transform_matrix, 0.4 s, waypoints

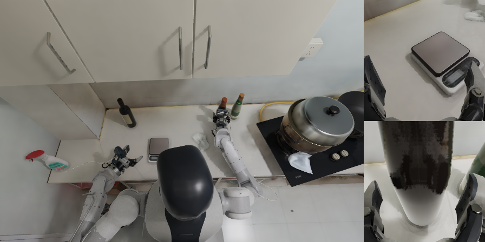R 600 -281 97, 97 -11 -21, -11 -99 0, 95. L 324 275 146, 76 -63 -15, -64 -77 1, 103. Camera -102 -12 1220, 50 0 -86, -3 -100 -2
right matrix: 0.211 -0.112 0.971 0.600 -0.023 -0.994 -0.110 -0.281 0.977 0.000 -0.213 0.097; gripper: 0.095
left matrix: 0.122 -0.638 0.760 0.324 -0.093 -0.770 -0.631 0.275 0.988 0.006 -0.153 0.146; gripper: 0.103

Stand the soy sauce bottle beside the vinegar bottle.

right matrix: 0.211 -0.108 0.971 0.544 -0.020 -0.994 -0.106 -0.274 0.977 0.003 -0.212 0.112; gripper: 0.096
left matrix: 0.122 -0.638 0.761 0.324 -0.095 -0.770 -0.631 0.275 0.988 0.005 -0.154 0.146; gripper: 0.104
